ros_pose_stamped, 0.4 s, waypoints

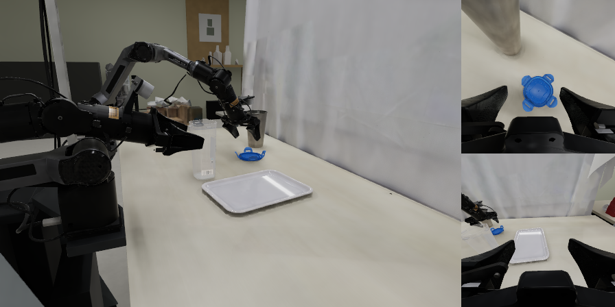R 179 -290 192, 97 5 -25, 4 -100 -4, 99. L 482 75 84, 48 12 -87, 37 -92 8, 98. Camera 48 -833 323, 36 88 -29, 93 -38 0
right_pose: {position: {x: 0.1786, y: -0.2899, z: 0.1922}, orientation: {x: -0.789, y: -0.004, z: -0.613, w: 0.031}}
right_gripper: {position: 0.0994}
left_pose: {position: {x: 0.4825, y: 0.0754, z: 0.0839}, orientation: {x: -0.947, y: -0.194, z: -0.257, w: 0.009}}
left_gripper: {position: 0.0983}

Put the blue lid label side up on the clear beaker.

right_pose: {position: {x: 0.1786, y: -0.2899, z: 0.1923}, orientation: {x: -0.789, y: -0.004, z: -0.614, w: 0.031}}
left_pose: {position: {x: 0.4735, y: 0.0570, z: 0.0654}, orientation: {x: -0.935, y: -0.234, z: -0.261, w: 0.056}}
left_gripper: {position: 0.0990}
